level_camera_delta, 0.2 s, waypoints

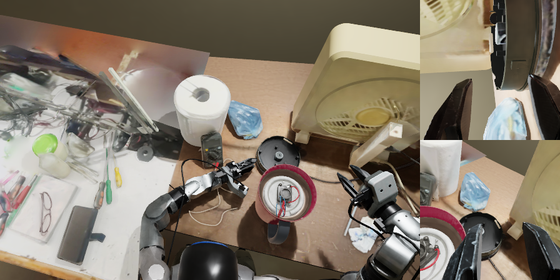R 320 617 209, -38 34 86, 88 -16 45, 30. L 144 885 332, 90 9 42, -9 100 -3, 41. Camera 937, 0 90 43, 100 0 0

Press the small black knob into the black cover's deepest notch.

R500500500500500500501 L481475485498501500501
